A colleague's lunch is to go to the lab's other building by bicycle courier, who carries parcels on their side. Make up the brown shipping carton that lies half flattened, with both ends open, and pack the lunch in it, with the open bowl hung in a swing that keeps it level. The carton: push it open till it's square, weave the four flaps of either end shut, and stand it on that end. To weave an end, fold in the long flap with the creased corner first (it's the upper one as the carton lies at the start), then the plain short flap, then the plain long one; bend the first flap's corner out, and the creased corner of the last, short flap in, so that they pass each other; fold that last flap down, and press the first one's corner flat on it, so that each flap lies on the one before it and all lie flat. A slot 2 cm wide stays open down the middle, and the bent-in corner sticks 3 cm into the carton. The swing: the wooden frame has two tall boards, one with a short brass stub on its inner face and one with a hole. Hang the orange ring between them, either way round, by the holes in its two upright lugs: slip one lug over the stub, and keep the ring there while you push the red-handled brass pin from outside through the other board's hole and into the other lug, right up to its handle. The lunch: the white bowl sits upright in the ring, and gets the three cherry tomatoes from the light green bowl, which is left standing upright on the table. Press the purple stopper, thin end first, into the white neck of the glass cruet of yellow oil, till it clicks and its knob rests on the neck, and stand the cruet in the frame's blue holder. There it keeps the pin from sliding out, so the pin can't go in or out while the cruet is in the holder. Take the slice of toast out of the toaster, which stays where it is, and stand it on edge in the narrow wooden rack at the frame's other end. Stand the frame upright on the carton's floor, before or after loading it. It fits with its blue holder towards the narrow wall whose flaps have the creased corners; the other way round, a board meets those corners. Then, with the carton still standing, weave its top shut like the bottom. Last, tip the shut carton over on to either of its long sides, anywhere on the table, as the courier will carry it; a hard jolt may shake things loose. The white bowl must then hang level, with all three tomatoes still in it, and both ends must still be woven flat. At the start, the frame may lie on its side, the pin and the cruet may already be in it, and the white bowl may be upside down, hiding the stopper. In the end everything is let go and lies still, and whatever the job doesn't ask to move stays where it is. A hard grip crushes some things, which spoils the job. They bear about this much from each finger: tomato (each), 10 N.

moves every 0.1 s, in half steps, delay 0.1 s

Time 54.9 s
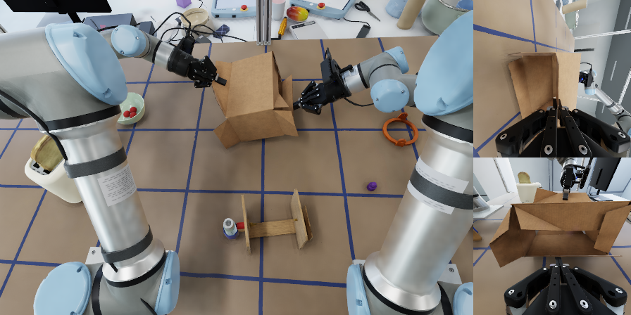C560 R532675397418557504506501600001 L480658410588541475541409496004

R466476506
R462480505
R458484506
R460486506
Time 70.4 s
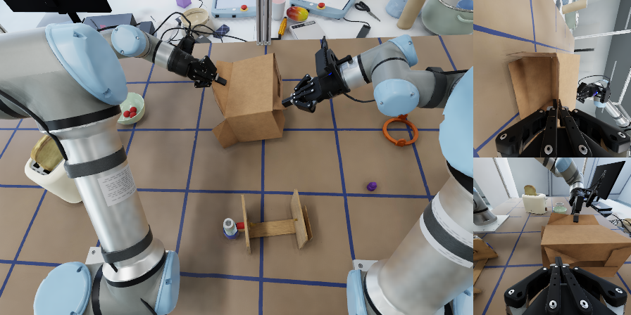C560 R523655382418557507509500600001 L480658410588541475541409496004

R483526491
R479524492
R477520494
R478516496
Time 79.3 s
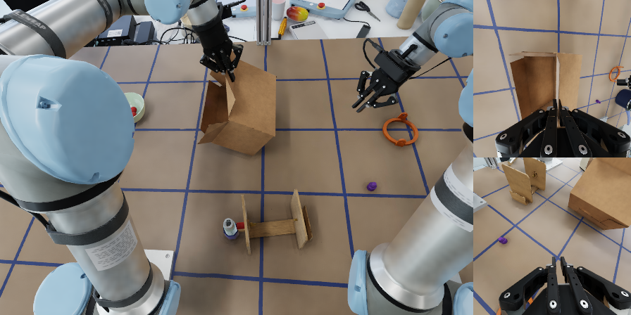C560 R580664381450585481445485582016 L487641396525595481596473491004

R535520504507480488500 L504484478503500524497
R535522504507480488500 L503486476503500524497
R539522505509478487500 L505486474504500528497
R542524506509476487500 L504486472503500530497
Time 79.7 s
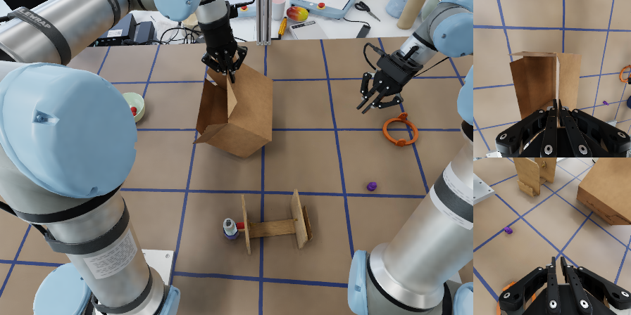C560 R584666382456588480437486576016 L487639393514597481598484491004

R533520505507480489500 L504488478503500524497
R533520505507480488505 L508490477503500524497
R535522504507478488505 L510492478503500524497
R539522505509478487505 L512496476502500527497
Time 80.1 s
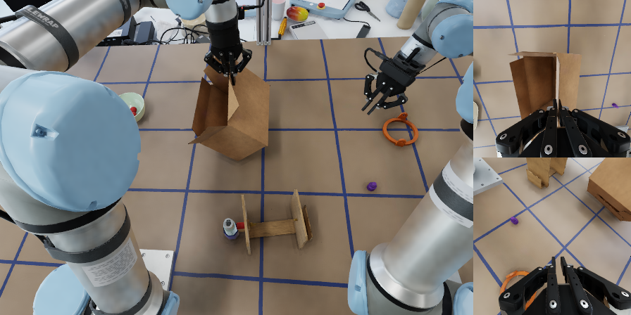C560 R589668382463591480430487570016 L488638390503598483599495491004

R541524504509476487505 L513498475502500529497
R533520505507480489500 L511500480503500524497
R530520502507482489500 L521500485502500522497
R528518502505484490500 L528502489502500520497
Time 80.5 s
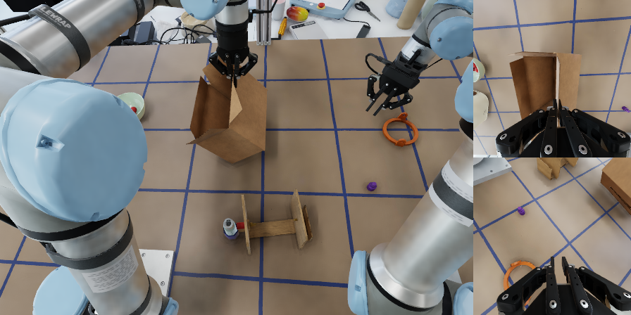C560 R593670383469593480423488563021 L489638387492598484599506491004

R528518502505484490500 L538502493502500520497
R528520502505482490500 L544504493502500520497
R528520502505482490500 L546504494502500520497
R528520502505482490500 L548506494502500520497
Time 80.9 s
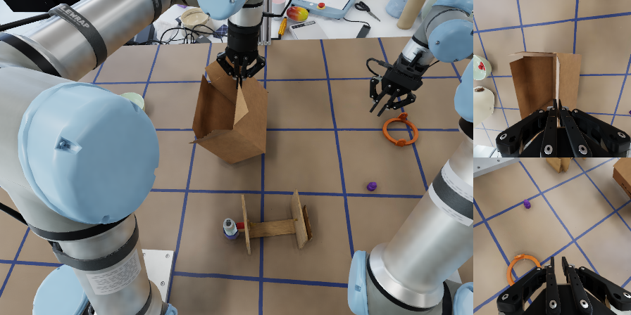C560 R597672384475595481419490557021 L493639386484597484598515491004

R521516500504486493500 L541504496501500516497
R523516499504486493505 L541506496502500514497
R523518501504486493505 L541508496501500510497
R525518501506484492505 L543510496500500508497
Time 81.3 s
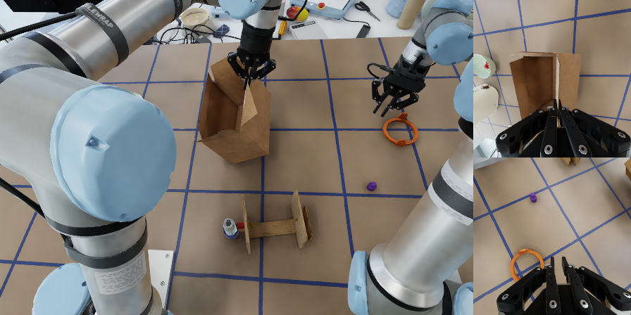C560 R600673384480596481415492552021 L498639386477596485597522491004

R528520502505482490505 L546510494500500508497
R530520502507482489500 L549510496500500508497
R530520502505482490500 L546510494500500506497
R530520502505482490500 L547512496500500506497
